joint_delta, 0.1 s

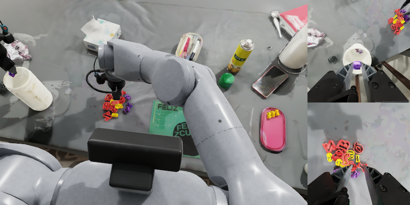R joints -3 -115 -51 -40 73 32 45, 416 173 45, 1 11 -99, 98 18 3, 27. L joints -60 -41 101 -80 -75 34 -52, 361 502 227, 0 0 -100, -53 -85 0, 19. Camera 5 -28 864, 42 5 -90, 12 -99 0

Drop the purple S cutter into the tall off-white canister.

R464474485555490495516499 L500500500500500500500497
